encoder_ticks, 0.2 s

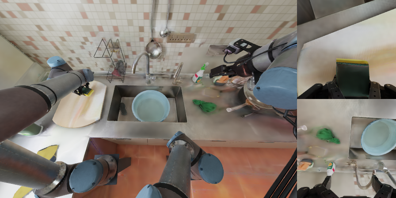R joints 44 -126 111 -94 -70 -41, 376 -347 615, 47 2 -88, 1 100 2, 88. L joints 99 -69 104 -124 -90 -59, 545 499 279, 0 0 -100, -93 37 -1, 57. Camera 67 2 966, 49 -2 -87, -4 -100 0
2553,619,3305,978,1251,1585,88,3173,1258,3231,634,1019,1379,57

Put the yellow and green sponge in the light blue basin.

2553,619,3305,978,1251,1585,88,3102,1204,3300,620,997,1409,17
